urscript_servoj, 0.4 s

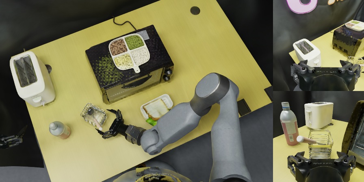R joints -170 -83 69 107 78 26 47, 345 186 64, 49 76 -42, 84 -54 0, 101. L joints 141 -53 -114 -121 -51 34 52, 305 476 317, 77 -28 -57, -36 -93 -3, 102. Camera 84 35 1249, 31 -2 -95, -7 -100 0
servoj([-2.9654, -1.4430, 1.2065, 1.8651, 1.3593, 0.4574, 0.8285]) # right
rq_move(1) # right
servoj([2.4627, -0.9173, -1.9861, -2.1087, -0.8918, 0.6010, 0.9016]) # left
rq_move(0) # left

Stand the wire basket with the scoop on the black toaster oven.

servoj([-2.9908, -1.4835, 1.2328, 1.7859, 1.3962, 0.4458, 0.7882]) # right
rq_move(101) # right
